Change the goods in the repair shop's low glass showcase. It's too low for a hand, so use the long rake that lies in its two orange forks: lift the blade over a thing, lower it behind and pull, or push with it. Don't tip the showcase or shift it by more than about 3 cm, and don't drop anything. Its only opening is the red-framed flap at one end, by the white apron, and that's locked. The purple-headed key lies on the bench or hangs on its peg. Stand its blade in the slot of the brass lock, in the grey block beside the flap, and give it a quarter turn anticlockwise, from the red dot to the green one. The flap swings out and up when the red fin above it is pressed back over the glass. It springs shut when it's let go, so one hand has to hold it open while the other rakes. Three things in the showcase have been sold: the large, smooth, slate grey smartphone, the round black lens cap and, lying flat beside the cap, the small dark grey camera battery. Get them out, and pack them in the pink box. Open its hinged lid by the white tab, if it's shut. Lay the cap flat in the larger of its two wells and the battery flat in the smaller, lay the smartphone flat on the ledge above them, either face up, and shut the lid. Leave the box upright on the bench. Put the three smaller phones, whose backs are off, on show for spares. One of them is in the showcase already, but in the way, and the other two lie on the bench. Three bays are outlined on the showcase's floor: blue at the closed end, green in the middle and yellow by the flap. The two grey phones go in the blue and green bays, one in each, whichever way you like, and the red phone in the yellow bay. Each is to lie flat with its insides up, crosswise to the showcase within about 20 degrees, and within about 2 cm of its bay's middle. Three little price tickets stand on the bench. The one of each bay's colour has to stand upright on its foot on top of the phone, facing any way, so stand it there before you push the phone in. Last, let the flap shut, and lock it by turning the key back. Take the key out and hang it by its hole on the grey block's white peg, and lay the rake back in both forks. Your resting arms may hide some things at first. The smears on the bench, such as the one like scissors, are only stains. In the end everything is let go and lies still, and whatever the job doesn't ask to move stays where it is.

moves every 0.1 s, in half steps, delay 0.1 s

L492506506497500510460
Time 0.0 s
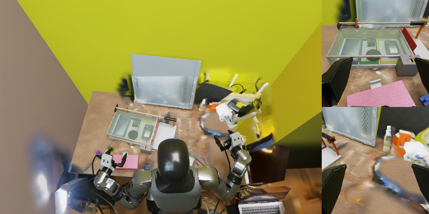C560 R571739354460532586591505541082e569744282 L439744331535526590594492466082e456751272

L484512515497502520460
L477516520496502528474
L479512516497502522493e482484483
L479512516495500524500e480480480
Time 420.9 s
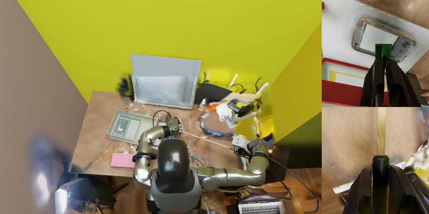C560 R598761334478597508541501591018e587698295 L498774362485599496511498401004e479715339

L498508497
L498510497
L498512497
L500512497
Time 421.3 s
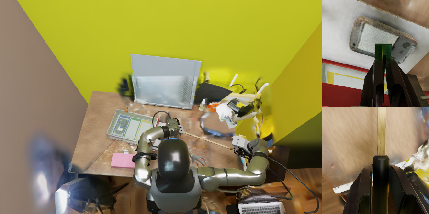C560 R598761334478597508541501591018e587698295 L498775362484599496511498401004e479716339

L500512497
L502508499
L502508499
L502508499
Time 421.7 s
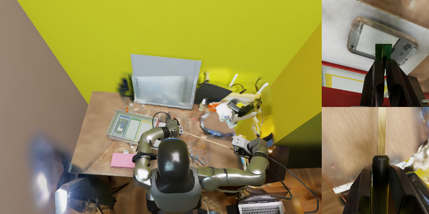C560 R598761334478597508541501591018e587698295 L498776362484599496511498401004e479717339

L500510497
L500510497
L502508499
L500500500
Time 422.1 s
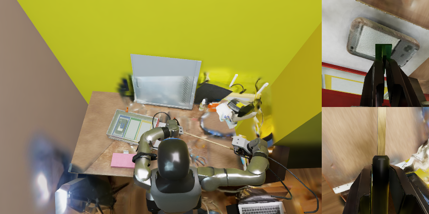C560 R598761334478597508541501591018e587698295 L498777362484599496512498401004e479718339

hold
hold
hold
hold
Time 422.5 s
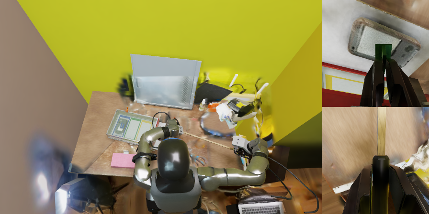C560 R598761334478597508541501591018e587698295 L498777362485599496512498401004e479718339

L500500500500500500522
L500500500500500500522
L500500500500500500516
hold
hold
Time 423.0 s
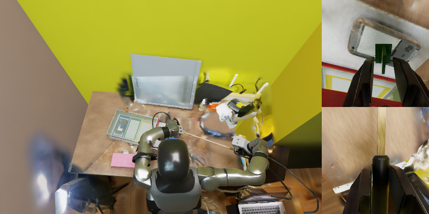C560 R598761334478597508541501591018e587698295 L498777362485599496511498401024e479718339

hold
L500484500
L500470500
L500460497
L501462494
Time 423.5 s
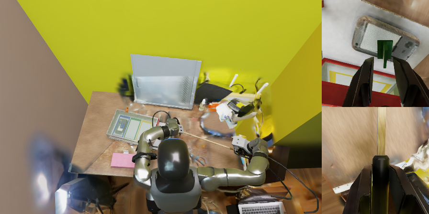C560 R598761334478597508541501591018e587698295 L498775363485599497511499401025e479716339

L501478494
L501490494
L499500496
hold
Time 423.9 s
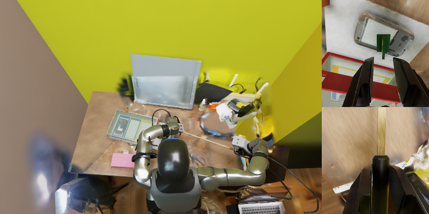C560 R598761334478597508541501591018e587698295 L498770362485599497510499401025e478713340

hold
hold
L497496500506490488475
L493492500512480476475
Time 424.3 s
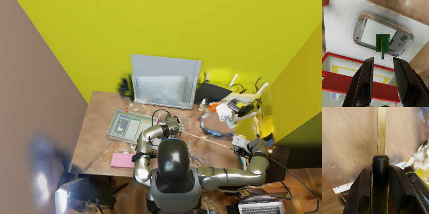C560 R598761334478597508541501591018e587698295 L498770362485599497511499401019e477713339

L493488500515474466488
L504484499517476462500
L504480502518476461500
L502476506520476463500
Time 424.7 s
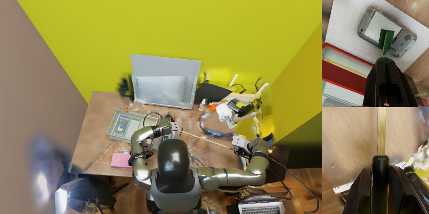C560 R598761334478597508541501591018e587698295 L495769362503600504527503404000e466718338

L503476508520476463500
L502476509521476462500
L497474512522474463500
L499472508521476462500
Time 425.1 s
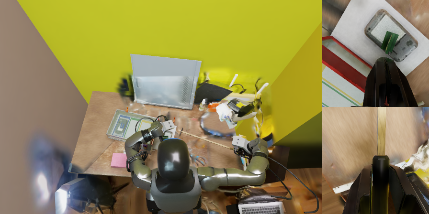C560 R598761334478597508541501591018e587698295 L493768363521596516544506410000e457726334

L502474503518476461500
L499476506518476461500
L498472507520476463500
L494472509522474463500
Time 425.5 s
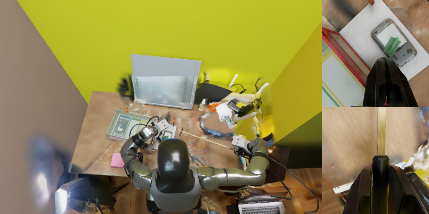C560 R598761334478597508541501591018e587698295 L492766363537588529558503419000e451733327

L494470512524474462500
L491472512522474463500
L491488512516484475500
L493502510510494487500e470498470
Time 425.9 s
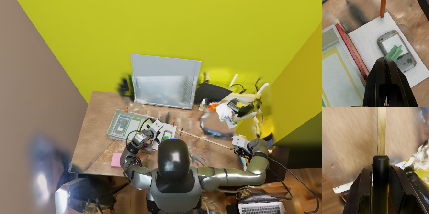C560 R598761334478597508541501591018e587698295 L490764364548576545570497429000e448741318

L489518508506500495500e466486478
L494524499
R491504504500496497490 L496518498
R482508509499492496490 L487508502
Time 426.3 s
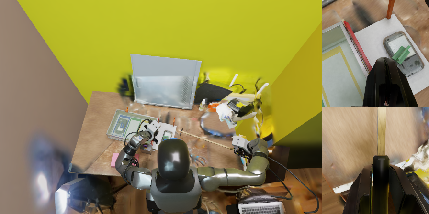C560 R597761334479597509541501591018e587698295 L488766366549572548571498430000e444740314

R477508512499488496490 L478504504
R480510510498488497490 L475506504
R484512505496490495490 L477508502
R484512499496490495490 L478508501
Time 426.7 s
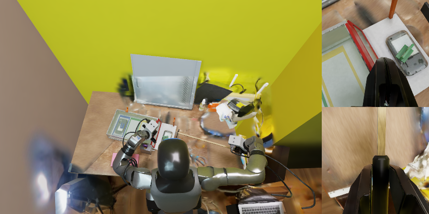C560 R594762337479597508535499594018e587697296 L486766367551571548571497429000e441738313

R486512495495492496490 L480508500
R488506504498492497490 L481506502
R488506501498494497490 L484506502
R490508493495498496490 L483506500
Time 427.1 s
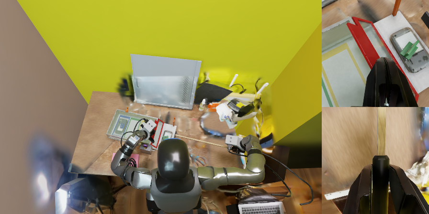C560 R591763338481598507531499595018e587698297 L483767367551571548571497429000e440737312

R488504494 L483508500
R488500501499498496490 L484508499
R485498504 L486508501
R486498505502498499490 L486508501
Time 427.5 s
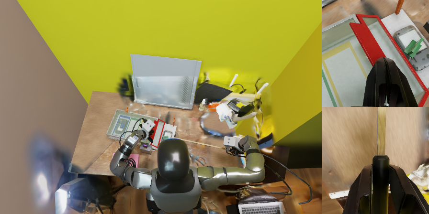C560 R590764337483598503530502595018e587697297 L481767368551571548571497429000e439736311

R490500503 L487508500
R494498505 L489508498
R497498502 L489510498
R497498502 L487512500
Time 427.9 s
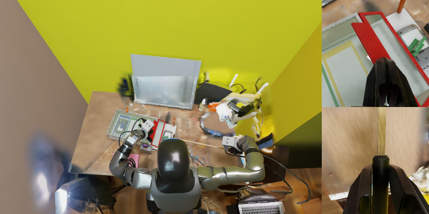C560 R588764337483599504530501596018e586696298 L480768368551571548571497429000e438736311

R497498502 L489512498
R496498505 L489512498
R497498502 L488514497
L488516497
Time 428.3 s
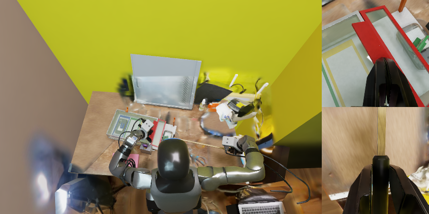C560 R588764337484599504530501595018e586695298 L479769368552571548570497429000e438736311

L488514497
R496496508 L490512497
R496498505 L490508497
L492508496
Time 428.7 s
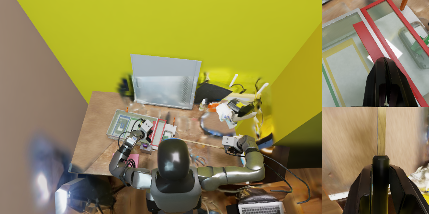C560 R588764337484599505529500596018e586695298 L479770369552571548570497429000e438736310

R501504494 L492508496
R500502497 L492508496
R500502497 L492508496
L492508496
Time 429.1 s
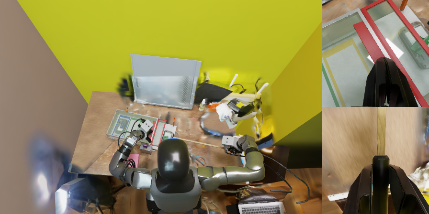C560 R588764338483598505530500596018e586695298 L479770369552571548570497429000e438736310

R500502497 L492508496
R500502497 L492508496
R500502497 L494508495
R500502497 L494508495
R500502497 L494506495
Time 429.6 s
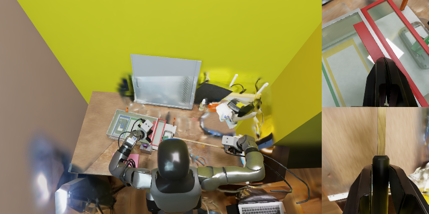C560 R588764338483598505530500596018e586695298 L479770369552570548570497429000e438736310

R500502497 L494506495
L494506495
L494506495
L494506495
L495506496
L495506496
L495506496
L495506496
L495506496
R494500499499498496490 L495506496
R490502500497498492490 L495506496
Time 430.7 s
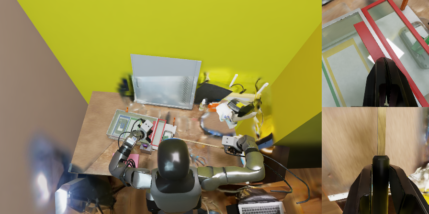C560 R588764337484599504529501596018e586695298 L479770369552570549571497429000e438736310

R486498505500498493490 L495506496
R486496511 L495504496
R494498505 L495506496
R499498506 L495506496
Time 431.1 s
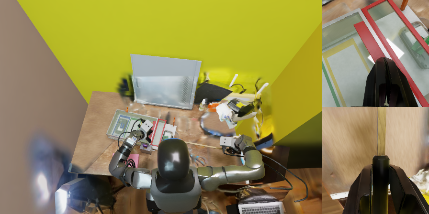C560 R586764337487599502528502596018e585693299 L479770369552570549571497429000e438736310

R501498504 L498506497
R501498504 L496504498
R500498503 L495506496
R500498503 L495506496
R501498504 L496504498
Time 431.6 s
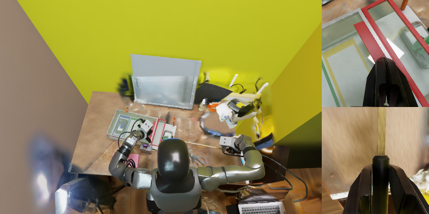C560 R586764337487599502529502596018e586693299 L479770369552570549571497429000e438736310

R499498506 L498506497
R500498503 L495506496
L495506496
R500498503 L498504497
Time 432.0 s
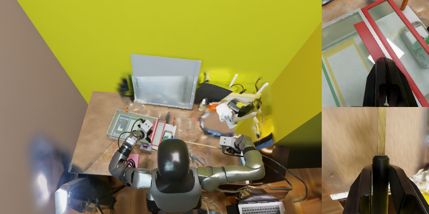C560 R586764337487599502529501596018e586693299 L479770369552570549571497429000e438736310

R499498506 L496504498
R500498503 L495506496
L496506495
L498506497
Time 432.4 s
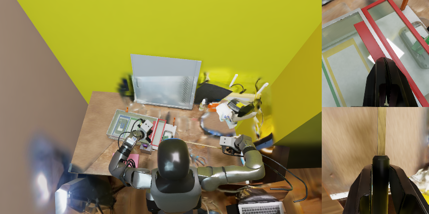C560 R586764337487599503529501596018e586694299 L479770369552570549571497429000e438736310

R500498503 L498506497
L496506498
L496504498
R500498503 L498506497
